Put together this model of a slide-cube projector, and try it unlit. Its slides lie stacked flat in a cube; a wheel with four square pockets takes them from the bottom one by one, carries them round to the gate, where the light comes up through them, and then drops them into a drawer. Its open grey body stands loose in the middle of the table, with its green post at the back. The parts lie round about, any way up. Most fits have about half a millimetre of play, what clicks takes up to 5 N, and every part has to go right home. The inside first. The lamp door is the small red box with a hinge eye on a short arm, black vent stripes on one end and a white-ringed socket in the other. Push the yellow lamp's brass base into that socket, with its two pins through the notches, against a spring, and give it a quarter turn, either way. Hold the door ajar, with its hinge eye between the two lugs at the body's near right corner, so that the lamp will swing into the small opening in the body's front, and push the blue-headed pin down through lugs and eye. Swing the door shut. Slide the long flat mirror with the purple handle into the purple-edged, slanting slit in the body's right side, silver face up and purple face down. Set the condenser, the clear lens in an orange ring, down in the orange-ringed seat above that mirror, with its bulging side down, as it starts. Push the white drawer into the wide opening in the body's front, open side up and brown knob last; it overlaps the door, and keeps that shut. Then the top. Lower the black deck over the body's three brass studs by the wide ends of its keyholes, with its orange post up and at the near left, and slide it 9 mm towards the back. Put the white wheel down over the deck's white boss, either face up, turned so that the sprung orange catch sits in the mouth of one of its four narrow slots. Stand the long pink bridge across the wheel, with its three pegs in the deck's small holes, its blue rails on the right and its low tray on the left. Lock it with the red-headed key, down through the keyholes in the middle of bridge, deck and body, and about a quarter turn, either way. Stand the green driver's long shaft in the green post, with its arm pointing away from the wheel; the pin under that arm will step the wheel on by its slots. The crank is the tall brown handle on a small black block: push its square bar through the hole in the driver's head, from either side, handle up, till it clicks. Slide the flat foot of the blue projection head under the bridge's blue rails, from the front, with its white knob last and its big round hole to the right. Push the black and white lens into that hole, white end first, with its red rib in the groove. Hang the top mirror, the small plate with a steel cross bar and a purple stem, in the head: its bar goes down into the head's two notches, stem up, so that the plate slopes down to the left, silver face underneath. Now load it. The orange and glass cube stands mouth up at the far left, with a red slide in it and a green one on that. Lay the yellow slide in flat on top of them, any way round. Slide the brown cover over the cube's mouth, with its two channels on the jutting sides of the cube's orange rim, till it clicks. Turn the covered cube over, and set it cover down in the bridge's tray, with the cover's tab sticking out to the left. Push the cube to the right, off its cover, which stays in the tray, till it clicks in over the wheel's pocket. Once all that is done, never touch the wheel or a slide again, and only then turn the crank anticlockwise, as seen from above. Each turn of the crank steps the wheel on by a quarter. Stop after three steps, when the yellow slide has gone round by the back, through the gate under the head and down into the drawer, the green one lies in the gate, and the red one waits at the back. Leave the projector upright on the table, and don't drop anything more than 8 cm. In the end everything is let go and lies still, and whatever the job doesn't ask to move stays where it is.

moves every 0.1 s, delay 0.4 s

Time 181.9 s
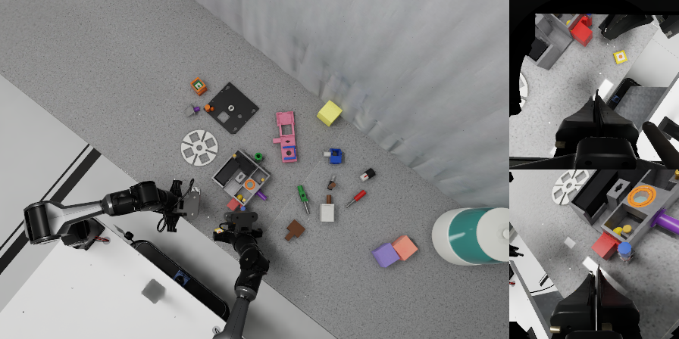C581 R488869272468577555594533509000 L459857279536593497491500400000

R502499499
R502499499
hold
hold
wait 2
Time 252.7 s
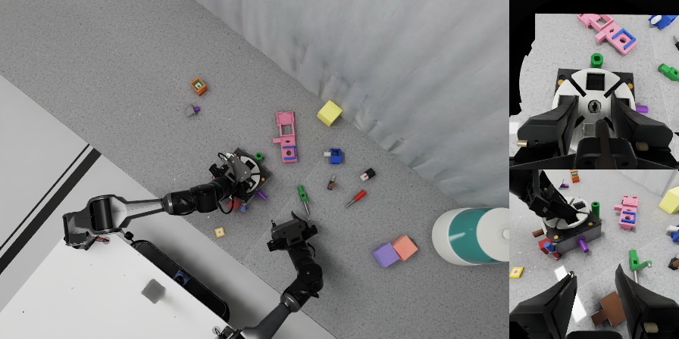C581 R526857274472565570593500537053 L497859307538582544576500435046

hold
L500499499
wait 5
L500501500
L500502499
L500502499
L499503498
L500503500
L500502501
L499502501
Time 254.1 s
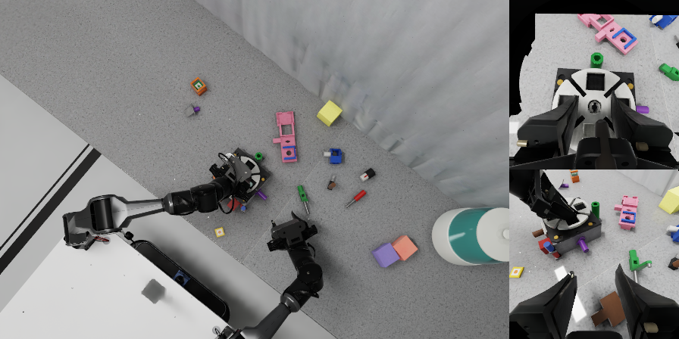C581 R526857274472565570593500537053 L497860307537582544576500435046

L499502500
L499503499
L499504499
L499505500
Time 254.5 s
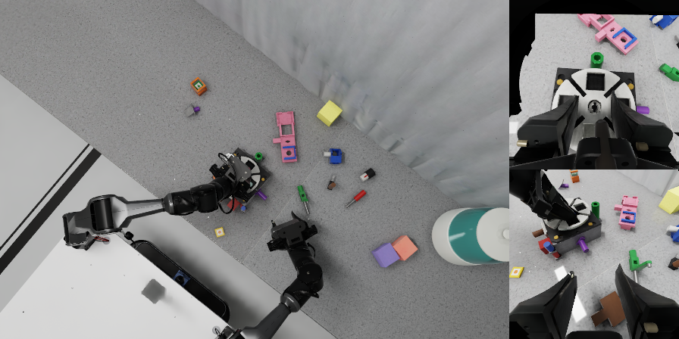C581 R526857274472565570593500537053 L497860307538582544576500435046

L499507500
L499506500
L499506500
L499506500
L499506500
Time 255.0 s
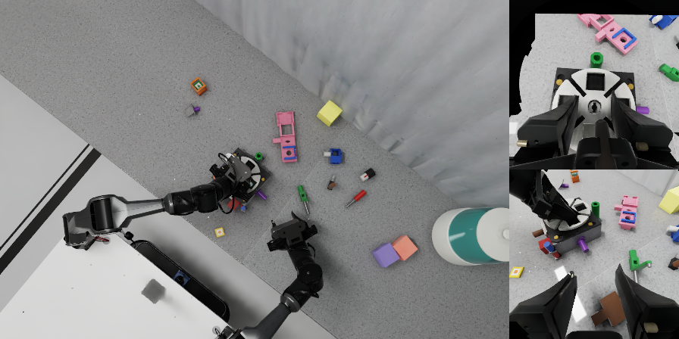C581 R526857274472565570593500537053 L497860307538581544576500435046

L499506500
L499506500
L499506500
L499505500
L499505499
L499505499
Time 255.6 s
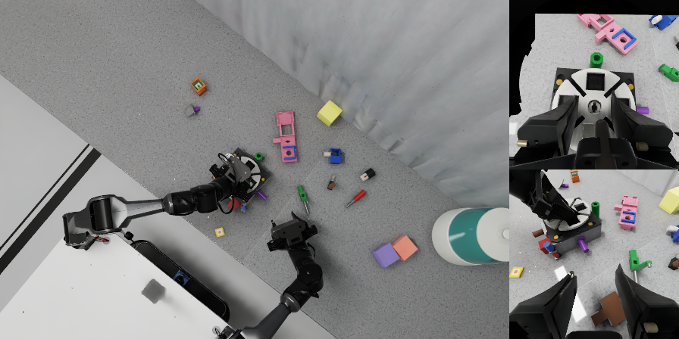C581 R526857274472565570593500537053 L497860307538581544576500435046

L499505500
L499504500
L499504500
L500498500
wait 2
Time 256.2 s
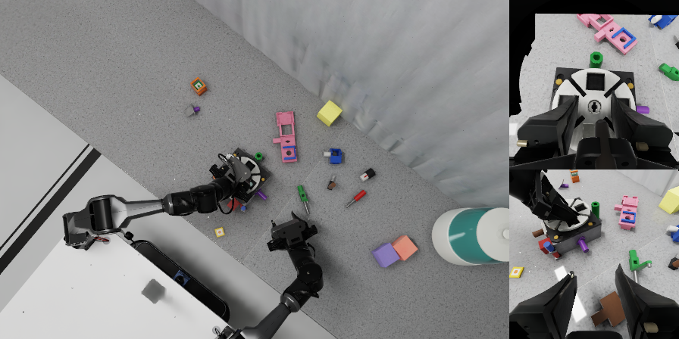C581 R526857274472565570593500537053 L497862307538581544576501435046

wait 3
L500499500500500499514
L500499500500500499510
L500499500500500500509
hold
hold
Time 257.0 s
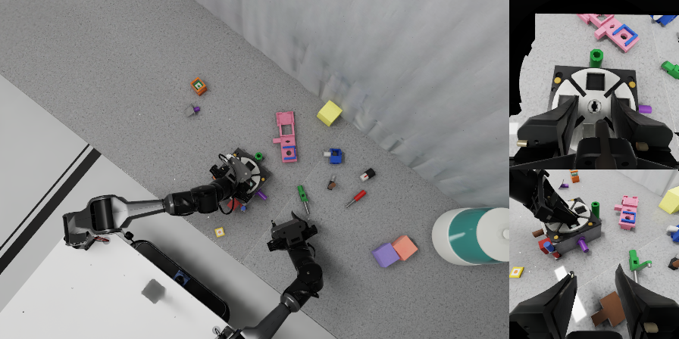C581 R526857274472565570593500537053 L497862307538581544576500435046

hold
R502498509498500500511 L497491497
R503495518496501500511 L495482495
R505493536494503500506 L485473491500505501500
R506494548491505500500 L477463488499511500500
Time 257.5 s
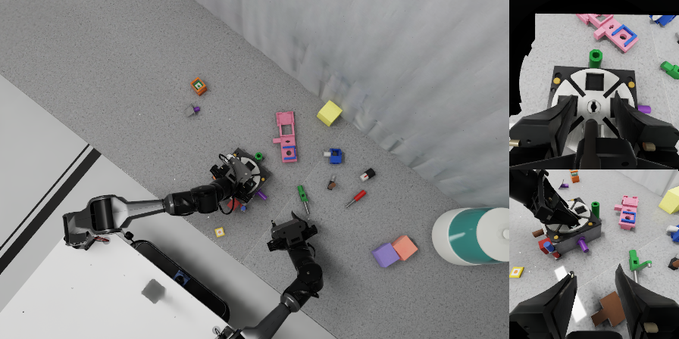C581 R526857274472565570593500537053 L498862307538581544575500434055

R509497561490509499500 L468462485500518499500
R512500568491513498500 L462469485500522500500
R512505572494516497500 L468479489500520499500
R514507574496517496500 L478484491500517497500
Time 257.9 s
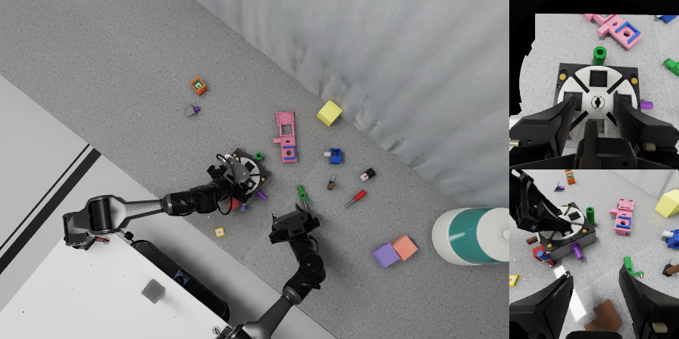C581 R528855283474568568594502535064 L493858305537583542573501432056

R515509567500517496500 L492489493500511496500
R515508559503516495500 L501492495500506496500
R513507540505511495500 L506495497500503496500
R512503529506507494500 L507496498500502496500
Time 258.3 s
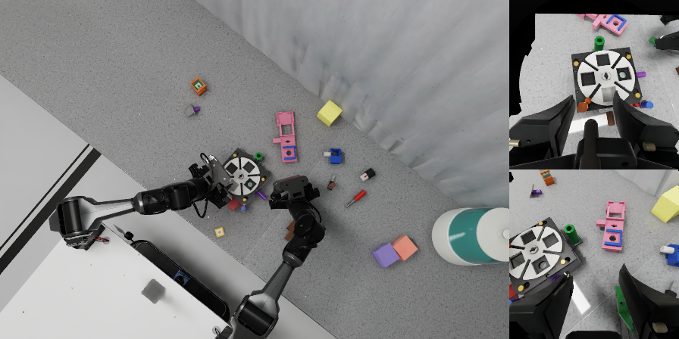C581 R530859306481576562597505523064 L480851301542584533558503419056

R511492518507504493500 L507496498500502496500
R511483513507503493500 L508495498500502496500
R509479510507503493500 L506495498500501497500
R509477509507503493500 L504497499
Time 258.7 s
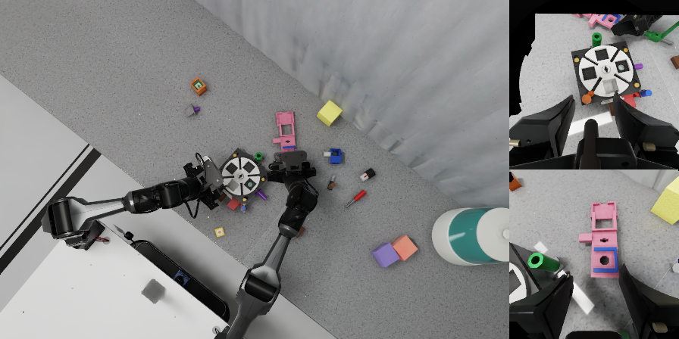C581 R531870319487578561599507512064 L479850300544584531555503416056

R509477508506502493500 L503497500
R508478508506502493500 L502498500
R507479506506502494500 L502498500
R505484504504502496500 L502498500
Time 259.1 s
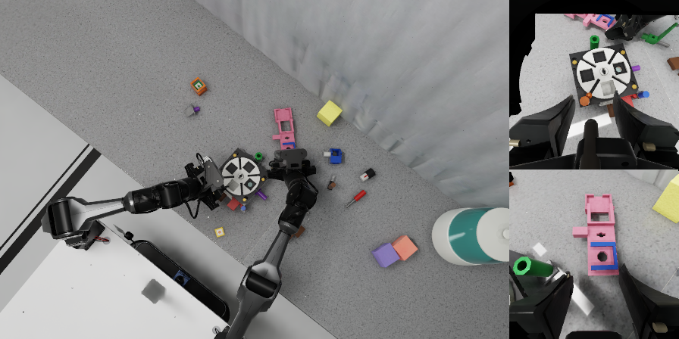C581 R531871320487578561599507511064 L480849300546583531554501416056

R503489502503501497500 L501498500
R502496500
hold
hold
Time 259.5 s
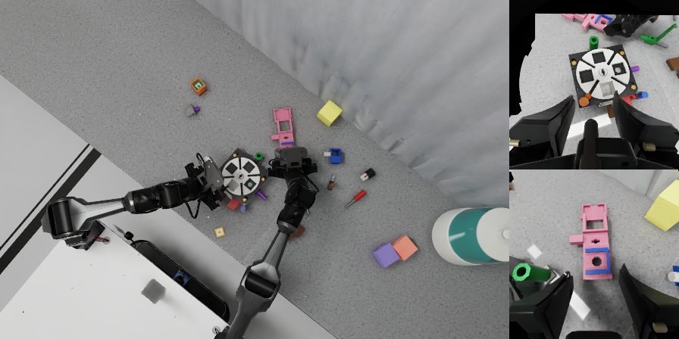C581 R533867322492576565599501510064 L480849300547583531554501416056

hold
hold
hold
hold
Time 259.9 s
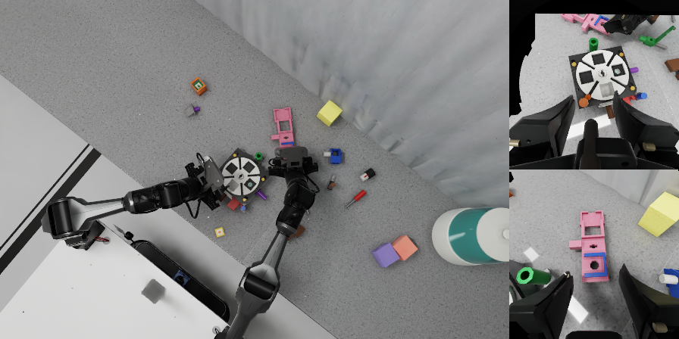C581 R534865323494575566600500509064 L481848300547583531554501416056

hold
R500503505500499500500
R500506510500498500500
R499510513
R497515513499497501500
R496517510498497501500
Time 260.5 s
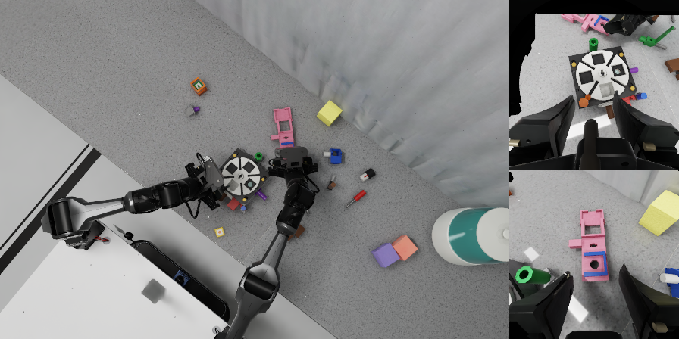C581 R534866323494575566600500509064 L481848300547583531554501416056

R496516507498498501500
R496512504
R497509503
R498505503
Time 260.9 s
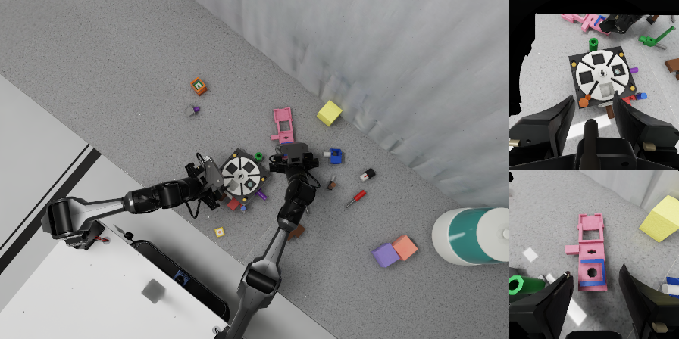C581 R534868327493574566599499511064 L481848300547583531554501416056

R499502502
R499501502
R498501501
R498501501
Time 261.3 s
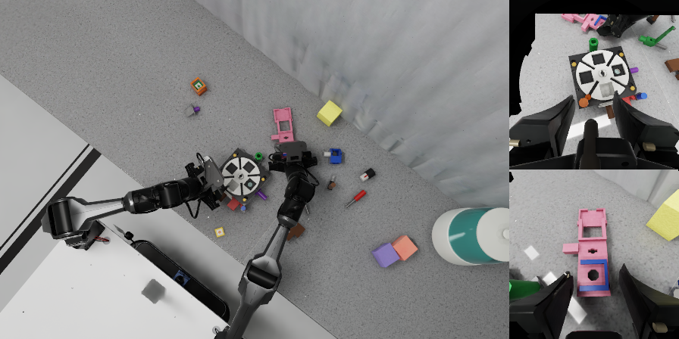C581 R533872328492575565599500512064 L481848300547583531554501416056

R498502500
R498502500
hold
hold
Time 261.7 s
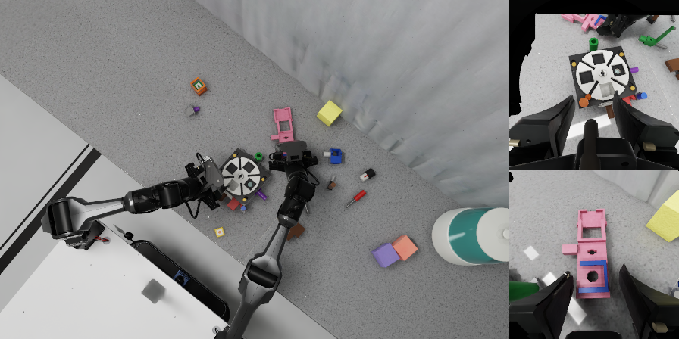C581 R534872328492575566599500512064 L481848300547583531554501416056

hold
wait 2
R500500500500500500460
R500499500500500500460
R500500500500500500460
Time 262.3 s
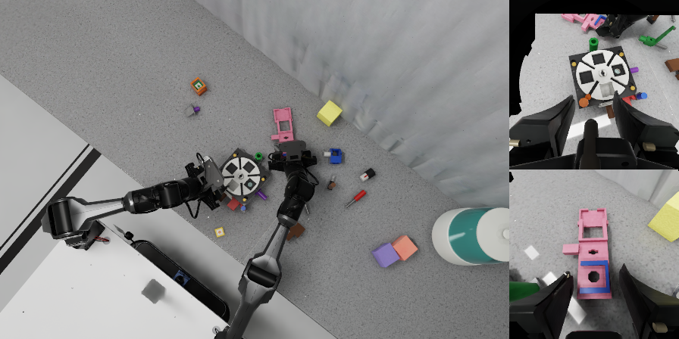C581 R533872328492575565599500512064 L480848300547583531554501416056

R500500500500500500460
R501500500500500500460
R500500500500500500460
hold
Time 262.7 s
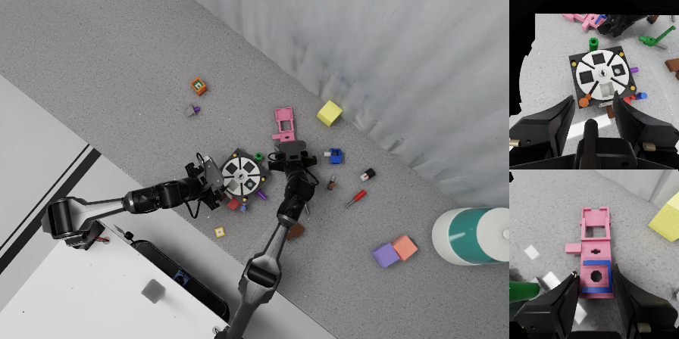C581 R533872328492575565599500513045 L480848300547583531554501416056

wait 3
R501490499 L494495496501502498477
R501481498 L488490491501505497477
R489470490501499502490 L476481482503509495488
R479462483502499504490 L468474476505513492500
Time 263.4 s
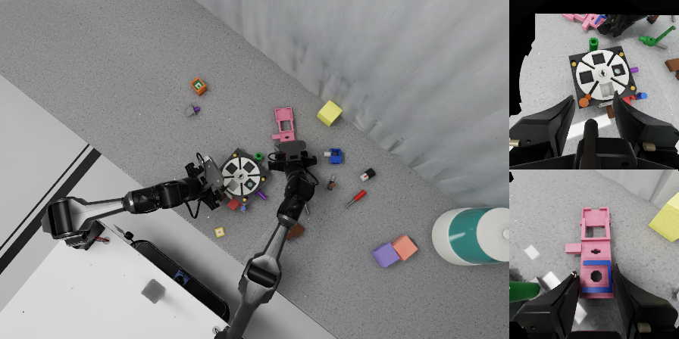C581 R533872328492575565599500513045 L480848300547583531554501416056

R464460472503499506490 L459468469507516490500
R452459466504499507490 L455465464508518489500
R447463461505499508490 L454465461509519488500
R445467460505499508490 L454466461509519488500
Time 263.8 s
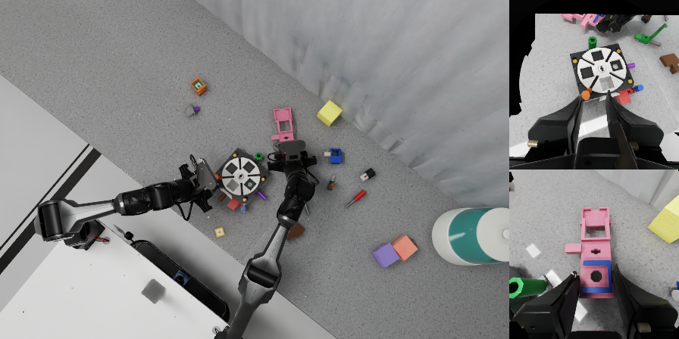C581 R531867325490577564599502514045 L473843297552580530548501412033

R444472459504499509490 L462473465508518489500
R445475459503499509490 L470480469508516490500
R445478459502499510490 L492498481505511495500
R445481459502499510490 L511512491502506498500
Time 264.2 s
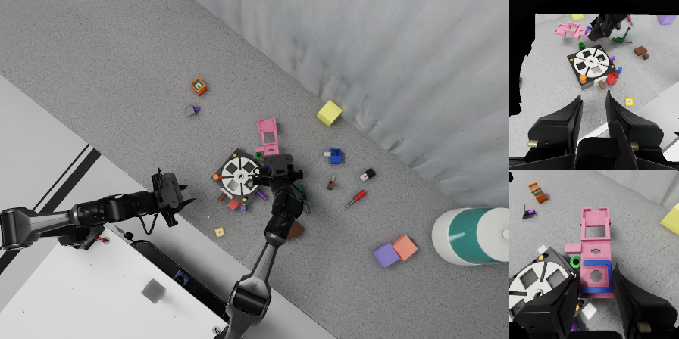C581 R514854312483574565598509516045 L456829285568569525530505405033

R445485459500500511490 L518516498
R445488459499500512490 L516513498
R444491460498501512490 L513511498
R444494460498501512490 L512509499
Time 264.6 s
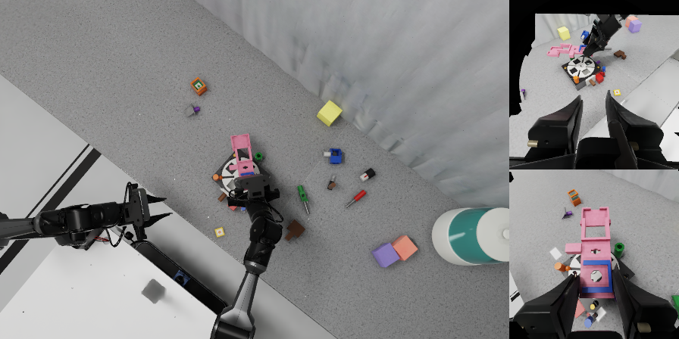C581 R496844297476570567597515519045 L448823278577561520518510402033

R452498466497501511490 L512509499
R460503472496501510490 L512510499
R473507481496502507490 L509508499
R481510487496502506490 L505505499
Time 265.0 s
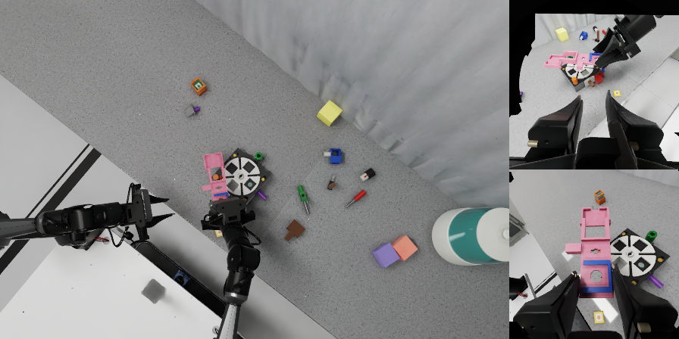C581 R477836281468566568595524521045 L449824278577560520517510402033

R491512497496502504490 L502501499
R497513504496502502490
R500513508497502501490
R501514508497502501490
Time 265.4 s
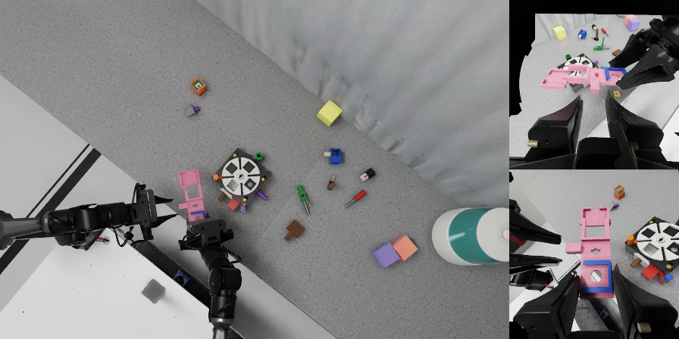C581 R465833270462564567592531522045 L452826278577561519517509402033

R502513508497502501490
R502514509496502501490
R502513508497502501490
R501510506
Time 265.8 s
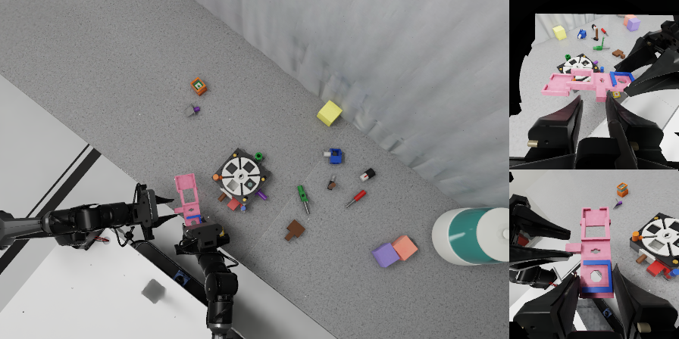C581 R463833269462564567592532522045 L452826278577561519517509402033

R500504503
hold
hold
hold
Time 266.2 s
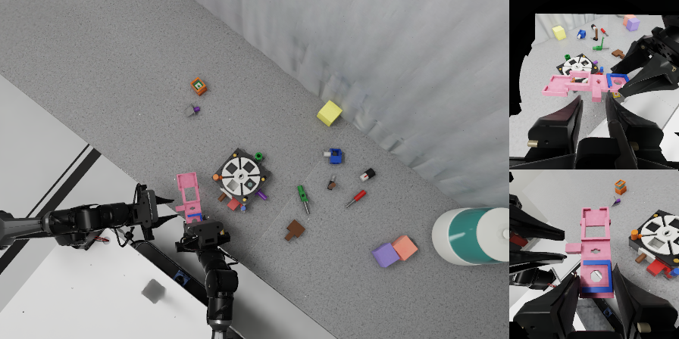C581 R464836271463565566592533519045 L452826277577561519516509402033

hold
L504503501
L509507502
L512510503
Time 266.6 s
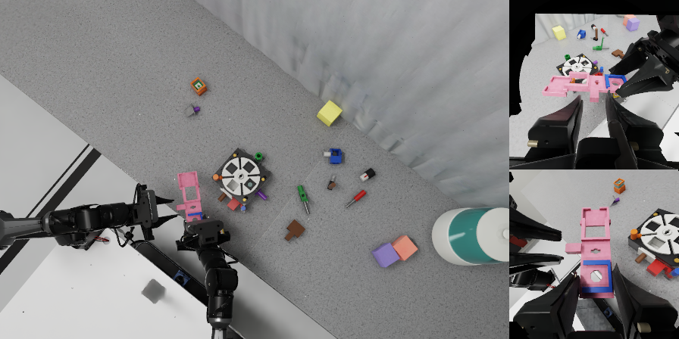C581 R464836271463565566592533519045 L452826277577561519516509402033

L514511503
L512509504
L510508504
L507506504
L506504504
L503502504
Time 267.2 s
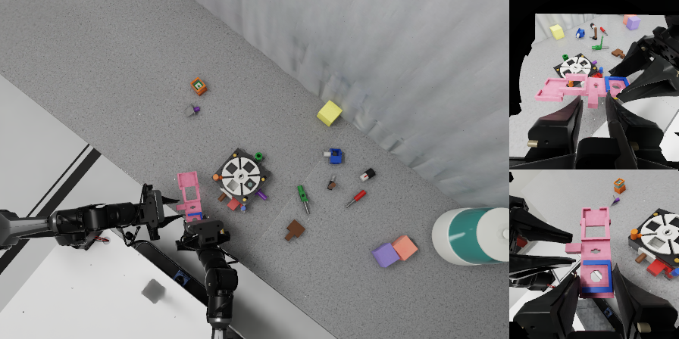C581 R464836271463565566592533519045 L457830277577562518516509402033

L501501503
L501500503
L501500503
L501500502
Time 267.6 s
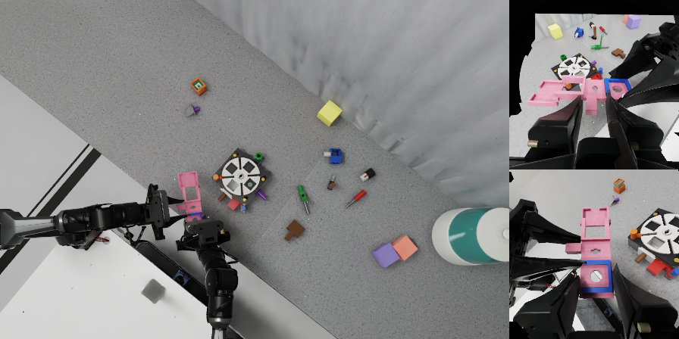C581 R464836271463565566592534518045 L459831278577562518515509402033

L501500502
L500500502
L500500502
hold
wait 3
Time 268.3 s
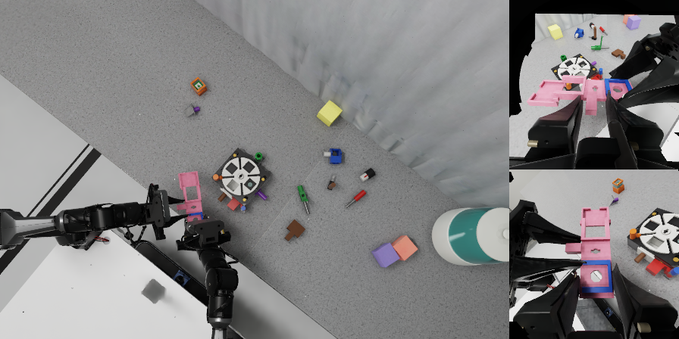C581 R464836271463565566592534518045 L459831278577561518516509402033

L500500501499500500467
L500500501499500500467
L500500499500500500482
L500500498500501500487
L500500499500500500487
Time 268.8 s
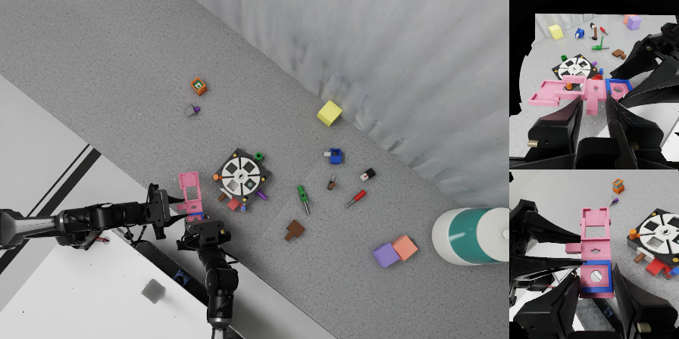C581 R465836271463565566593533518045 L459831279577561519516509402019

L500500498500500500487
hold
hold
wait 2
R500500500500500501517
